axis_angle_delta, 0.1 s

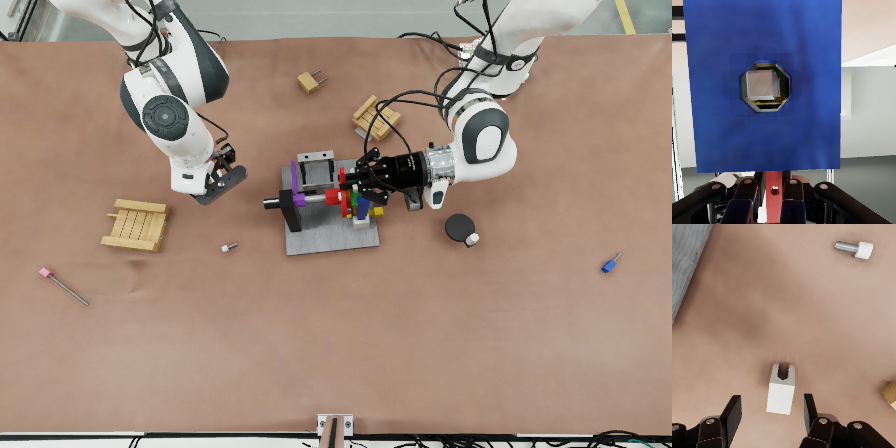R 399 -291 132, -21 -12 -97, 63 -78 -4, 56. L 476 34 240, 14 -99 -8, 99 13 2, 17. Camera 827 30 932, -34 -2 -94, 0 100 -2

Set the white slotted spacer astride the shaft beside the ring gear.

right position: -1.6 -1.5 -1.4; rotation: -0.58 0.39 -0.72 7.6; gripper: 5.6
left position: 0.0 0.0 0.0; rotation: 0.83 -0.52 -0.17 0.1; gripper: 0.0
